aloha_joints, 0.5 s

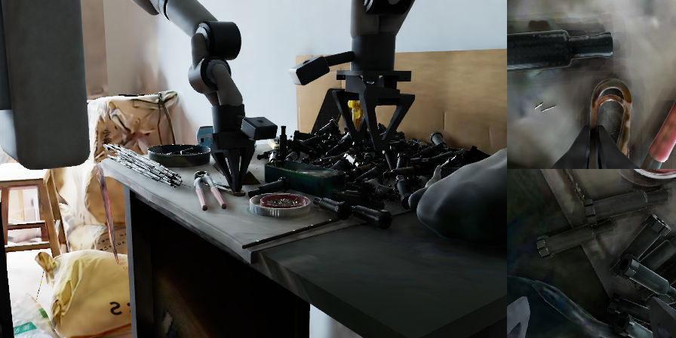R joints -41 83 -53 -116 -38 -38 -58, 339 -294 115, 0 0 -100, 42 91 0, 75. L joints -60 13 -97 -98 49 53 -2, 274 -62 13, 0 -17 -98, -100 2 0, 5. Camera -178 -750 210, 57 80 -20, 82 -58 0
[-1.042, 0.228, -1.699, -1.706, 0.861, 0.932, -0.036, 0.05, -0.710, 1.451, -0.923, -2.019, -0.668, -0.658, -1.006, 0.83]

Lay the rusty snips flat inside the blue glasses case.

[-1.190, 0.229, -1.748, -1.745, 0.718, 0.841, -0.274, 0.00, -0.710, 1.451, -0.923, -2.019, -0.668, -0.658, -1.006, 0.84]
